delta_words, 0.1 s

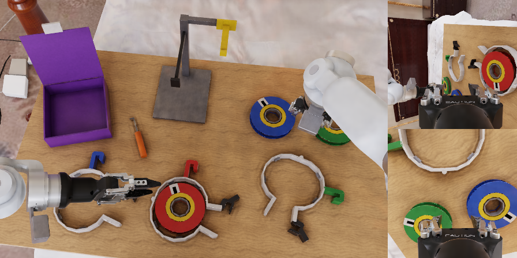R 305 917 477, 14 97 22, -88 2 47, 64. L -89 787 247, 89 43 16, -43 90 -4, 53. Camera 1072, 0 90 44, 100 0 0

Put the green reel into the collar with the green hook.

R right 25 down 1 away 18 cw 6 open 1 L right 0 open 1
